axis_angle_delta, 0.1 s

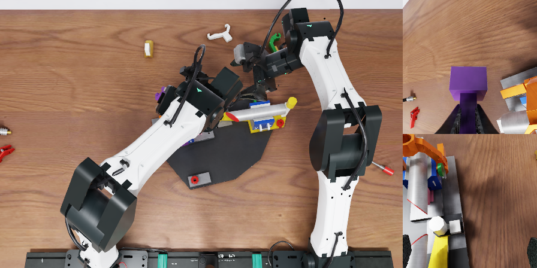R 451 -69 138, -6 80 -60, 100 5 -3, 94. L 374 110 169, 49 52 -70, -15 -74 -66, 11. Camera 41 24 908, 32 0 -95, 0 -100 0

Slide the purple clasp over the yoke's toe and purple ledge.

right position: 0.1 -0.5 1.9; rotation: 0.00 -0.89 -0.45 2.2; gripper: 9.5
left position: -2.4 -4.1 2.0; rotation: -0.63 -0.74 0.25 17.6; gripper: 0.0
